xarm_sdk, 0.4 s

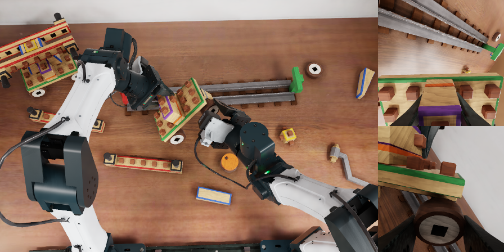R 348 -33 161, 82 50 -29, 55 -54 64, 51. L 395 87 153, 6 -64 -77, 43 -68 59, 31. Camera 31 29 898, 35 0 -94, -3 -100 -1
right.set_servo_cartesian([348.4, -33.3, 160.7, 114.4, -45.5, 103.5])
right.set_gripper_position(458)
left.set_servo_cartesian([395.4, 86.7, 152.9, 142.3, 13.6, 22.0])
left.set_gripper_position(281)

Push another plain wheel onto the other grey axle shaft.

right.set_servo_cartesian([348.3, -32.3, 159.8, 114.6, -42.1, 92.9])
right.set_gripper_position(90)
left.set_servo_cartesian([389.5, 76.5, 157.1, 140.6, 14.8, 19.7])
left.set_gripper_position(0)
